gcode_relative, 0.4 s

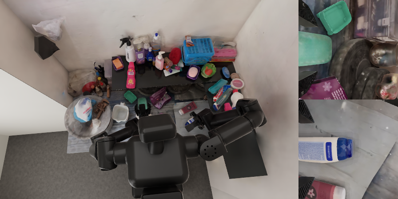R 223 -357 67, 18 -5 -98, 88 46 14, 99. L 408 64 55, 81 3 -59, 4 -100 0, 87. Camera -34 20 1391, 34 -1 -94, -8 -100 -2

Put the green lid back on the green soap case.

T1 G91 G1 X0.0 Y0.0 Z0.0 A0.0 B0.0 C0.0 S98.0
T2 G91 G1 X0.2 Y0.3 Z-18.0 A0.0 B0.0 C0.0 S87.8
